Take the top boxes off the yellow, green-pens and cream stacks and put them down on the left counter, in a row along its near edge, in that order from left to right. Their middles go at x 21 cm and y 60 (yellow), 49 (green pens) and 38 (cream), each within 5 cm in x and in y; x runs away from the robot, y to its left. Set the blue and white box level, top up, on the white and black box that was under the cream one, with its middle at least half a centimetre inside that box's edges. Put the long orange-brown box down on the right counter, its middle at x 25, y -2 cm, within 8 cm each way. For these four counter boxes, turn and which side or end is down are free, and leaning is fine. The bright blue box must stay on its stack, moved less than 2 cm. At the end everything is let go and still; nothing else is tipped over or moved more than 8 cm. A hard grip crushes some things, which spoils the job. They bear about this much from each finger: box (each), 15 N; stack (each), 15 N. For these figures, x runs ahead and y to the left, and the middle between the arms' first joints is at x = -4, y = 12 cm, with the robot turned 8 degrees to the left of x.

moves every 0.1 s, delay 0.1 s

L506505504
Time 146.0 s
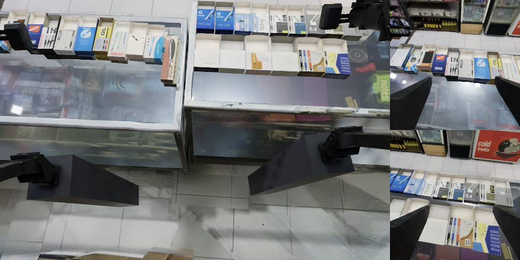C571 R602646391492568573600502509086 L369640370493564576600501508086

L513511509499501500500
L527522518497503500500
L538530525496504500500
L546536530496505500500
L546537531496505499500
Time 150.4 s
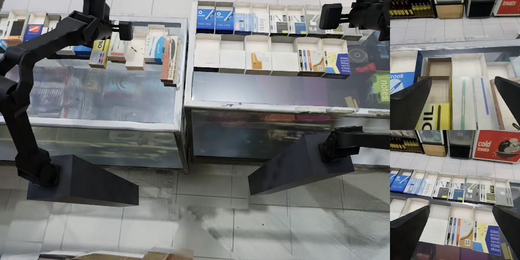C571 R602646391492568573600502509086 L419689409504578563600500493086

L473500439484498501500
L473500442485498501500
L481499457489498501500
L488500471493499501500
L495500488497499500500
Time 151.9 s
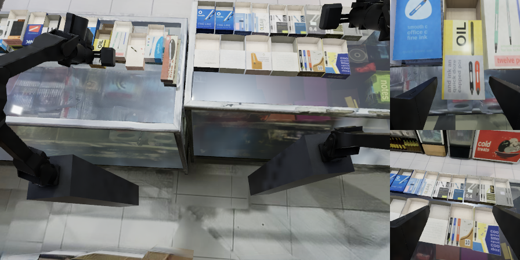C571 R602646391492568573600502509086 L407698387503590544600500493072

L500504500499500500495
L500500500500500500495
L500500500500500500495
L499502500500500500495
L499500501500500500495
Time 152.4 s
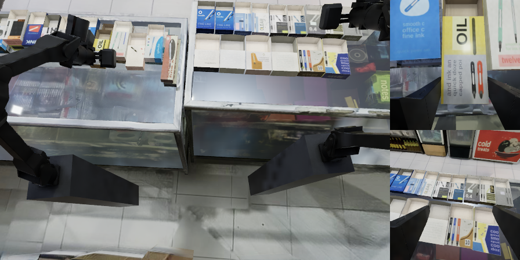C571 R602646391492568573600502509086 L407699387503590544600500493059

L501500500500500500495
L501500500500500500495
L499500500500500500495
L500501500500500500495
L500501500500500500495
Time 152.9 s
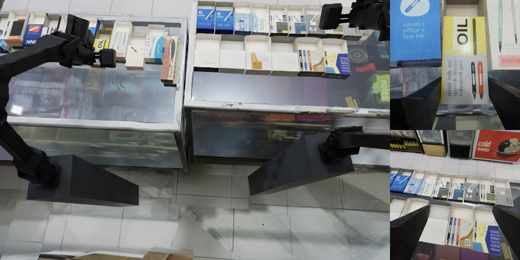C571 R602646391492568573600502509086 L407699387503590544600500493054

L499490495500500500507
L499480490
L499474488
L499474488
L499484493
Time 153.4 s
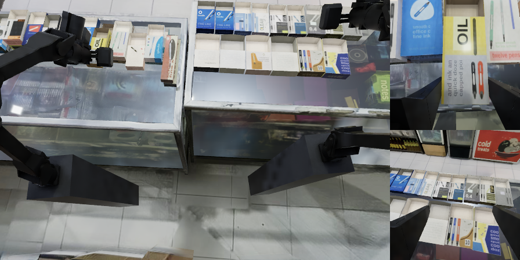C571 R602646391492568573600502509086 L407691383504590544600500493054

L500495498
hold
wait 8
L494500493
L488501486
L476500471
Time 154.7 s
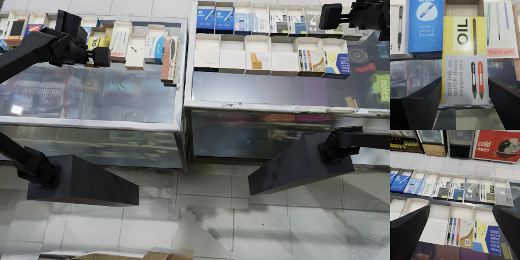C571 R602646391492568573600502509086 L404689380503590544600500494054

L468499459
L462500452
L461500450
L462501452
L464502454
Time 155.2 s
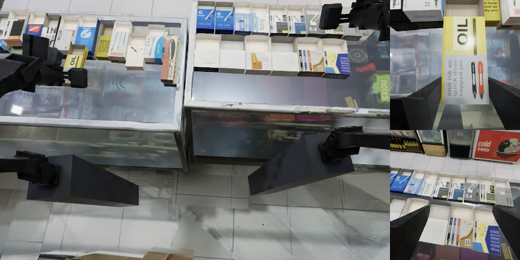C571 R602646391492568573600502509086 L386689357503590544600500494054

L474512467
L483522478
L494532490
L498536497
L501528500
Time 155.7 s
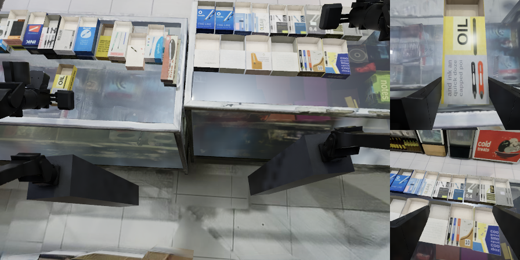C571 R602646391492568573600502509086 L378698347504590544600499493054

L500517500
L500507500500499500518
L500503500500499500518
L500500501500500500511
hold
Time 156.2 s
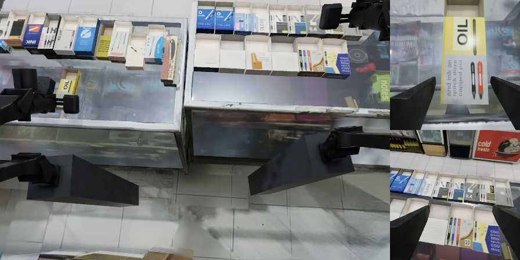C571 R602646391492568573600502509086 L379705347503590544600499494073

hold
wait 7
L501490498
L500480497
L503467498
L506460498
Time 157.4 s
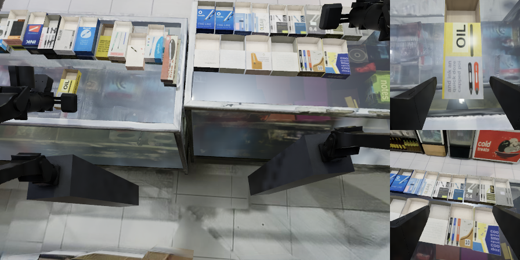C571 R602646391492568573600502509086 L379697347504590544600499493072

L522470508
L536485518
L551494528501498500504
L557496533
L561497534500498500507
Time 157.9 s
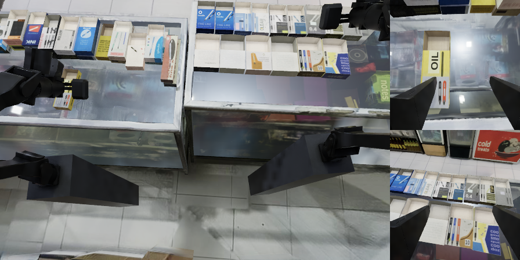C571 R602646391492568573600502509086 L398689356503590544600500495075

L560497535
L561497534500498500506
L561498534
L559497533500499500506
L558498533
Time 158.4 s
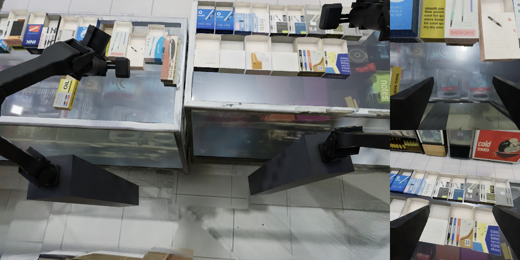C571 R602646391492568573600502509086 L429688374502590544600500497081

L543498525500498500500
L529499516
L512500507
L503500503
hold
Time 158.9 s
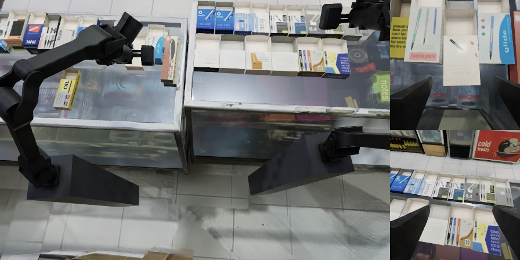C571 R602646391492568573600502509086 L442688381501590544600500498083

hold
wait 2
L500506501
L500512504
L500520506500501500496
L500524507
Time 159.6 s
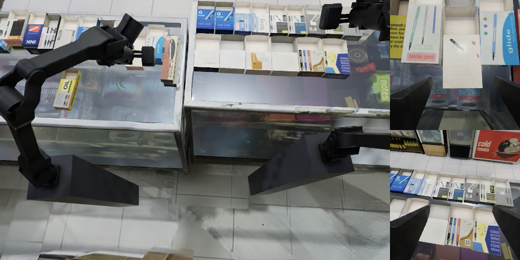C571 R602646391492568573600502509086 L442692382501590544600500498083

L500521506500501500495
L501517505
L501509503500500500495
L500503501500500500495
L500500500500500500495
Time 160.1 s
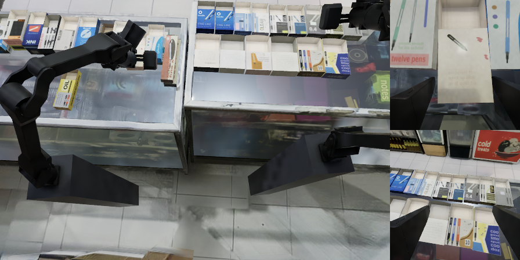C571 R602646391492568573600502509086 L442699385501590544600500497068

L500500500500500500495
L500500499500500500495
L500500500500500500495
L500500500500500500495
L500499500500500500495
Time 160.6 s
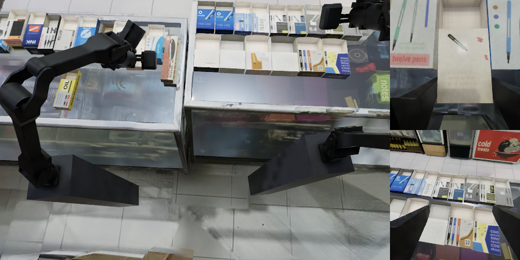C571 R602646391492568573600502509086 L442699385501590544600500497064

L500499500500500500495
L500500500500500500507
hold
L500490495
L500480490
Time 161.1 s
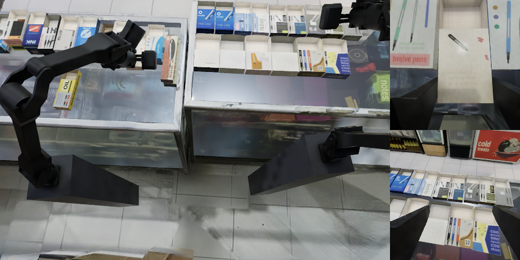C571 R602646391492568573600502509086 L442698384501590543600501497062

L500474488
L500474488
L499485493
L499496498
hold
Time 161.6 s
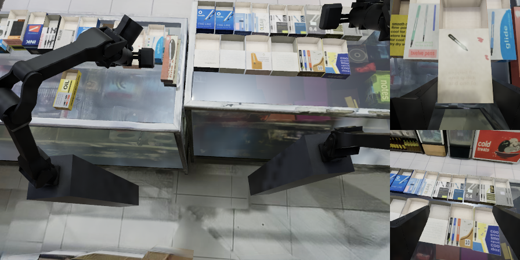C571 R602646391492568573600502509086 L442689380501590544600500497062

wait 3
L498501490
L496500480
L491500460500501500500
L487499446500502499500
L484500437
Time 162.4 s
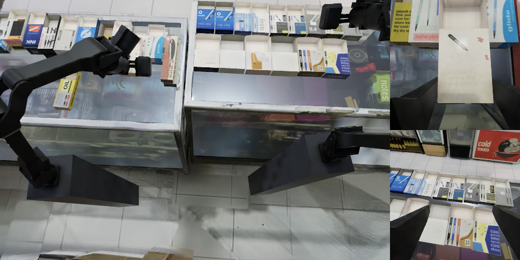C571 R602646391492568573600502509086 L439689368501590543600501496062

L485500437500502500500
L488511452
L492520468
L495533485
L499539495
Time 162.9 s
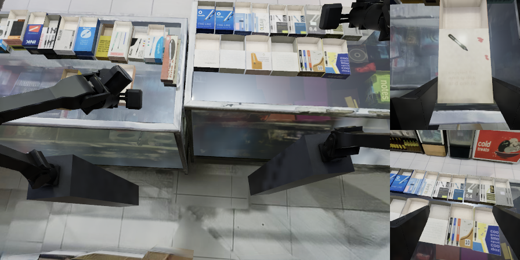C571 R602646391492568573600502509086 L433696344502590543600501494062

L500531500
L501518500
L500508500500500499518
L500503500500500500518
L500500500500501500511
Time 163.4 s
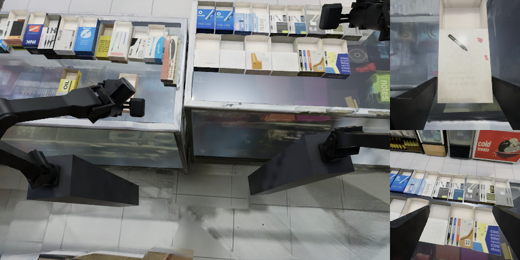C571 R602646391492568573600502509086 L433705344502590544600500494083

hold
hold
hold
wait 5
L500490499
L500480497
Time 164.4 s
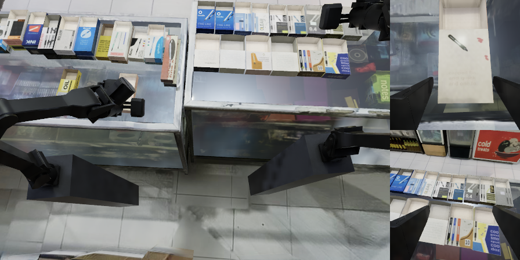C571 R602646391492568573600502509086 L433704344503590544600500493081

L500467500
L499461502
L496471524
L494485542
L492493559
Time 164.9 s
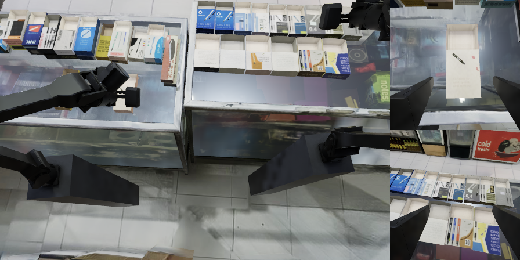C571 R602646391492568573600502509086 L432690352503590544600500494081

L492495566501499500500
L490496571
L490497571
L490497569500500500504
L491497567
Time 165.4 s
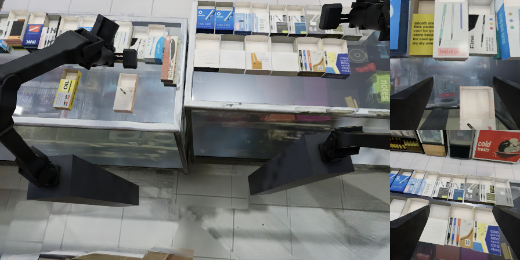C571 R602646391492568573600502509086 L427689386503590544600500495081

L493498550
L496499533
L499500514
L500500505
hold
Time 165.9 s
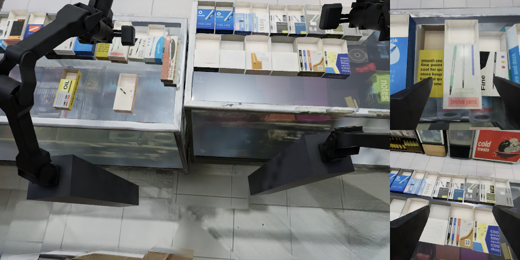C571 R602646391492568573600502509086 L425689401503590544600500495084

hold
hold
hold
L500506502
L500512503
L500521506
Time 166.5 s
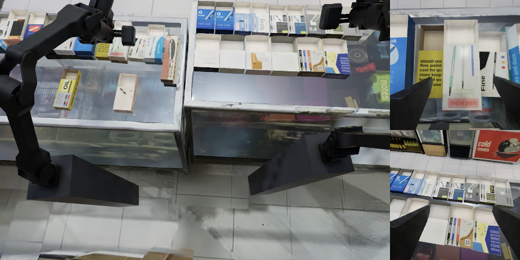C571 R602646391492568573600502509086 L425691402503590544600500495084

L501525508
L501522507499500500495
L501517505499500500495
L501508503500500500495
L500503501500500500495
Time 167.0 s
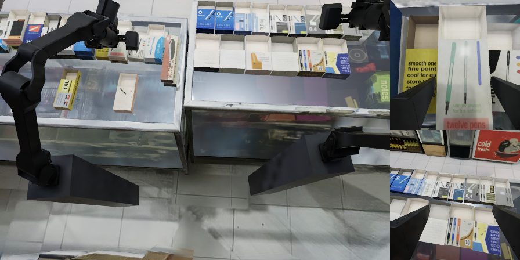C571 R602646391492568573600502509086 L425700405502590543600500495077

L500500500500500500495
L499501500500500500495
L500500500500500500495
L499500500500500500495
L500500500500500500495
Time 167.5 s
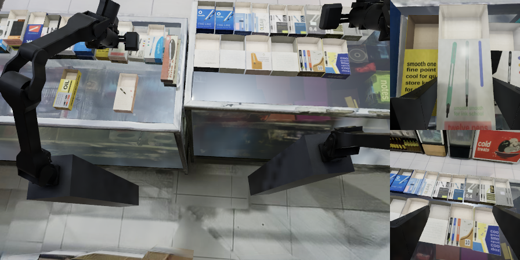C571 R602646391492568573600502509086 L425700405502590543600500495064

L500500500500500500495
L501500500500500500495
L501499500501500500495
L500499501501500500495
L499501500500500500495
